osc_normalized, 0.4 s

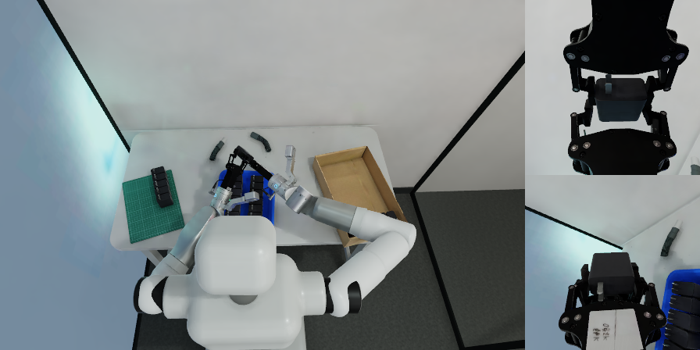R 503 15 265, 72 68 -9, 27 -40 -88, 56. L 519 42 260, 81 -40 44, 27 -40 -87, 66. Camera -164 -40 1218, 53 0 -85, 0 -100 0

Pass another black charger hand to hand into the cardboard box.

[-0.089, -0.085, 0.007, -0.076, -0.020, 0.049, -0.21, -0.085, 0.036, -0.040, -0.036, 0.018, 0.011, -0.99]
